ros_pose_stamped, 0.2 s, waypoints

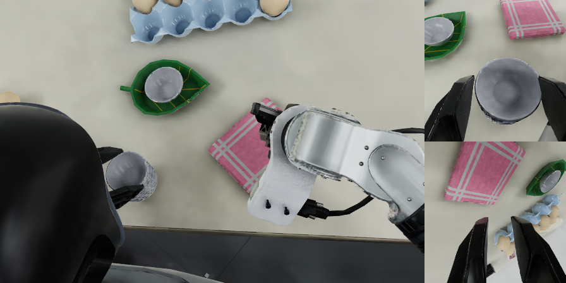R 248 -84 105, 40 42 -81, 15 85 51, 20. L 209 114 61, 54 -67 -51, -77 -63 1, 56. Camera -17 -195 727, 36 27 -89, 12 -96 -24
right_pose: {position: {x: 0.2476, y: -0.0840, z: 0.1051}, orientation: {x: 0.126, y: 0.944, z: 0.247, w: 0.179}}
right_gripper: {position: 0.0203}
left_pose: {position: {x: 0.2088, y: 0.1144, z: 0.0611}, orientation: {x: 0.785, y: -0.370, z: 0.447, w: 0.217}}
left_gripper: {position: 0.0559}

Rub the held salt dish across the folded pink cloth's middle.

right_pose: {position: {x: 0.2451, y: -0.0890, z: 0.1050}, orientation: {x: 0.123, y: 0.944, z: 0.247, w: 0.182}}
right_gripper: {position: 0.0200}
left_pose: {position: {x: 0.2087, y: 0.1129, z: 0.0801}, orientation: {x: 0.784, y: -0.369, z: 0.451, w: 0.214}}
left_gripper: {position: 0.0451}
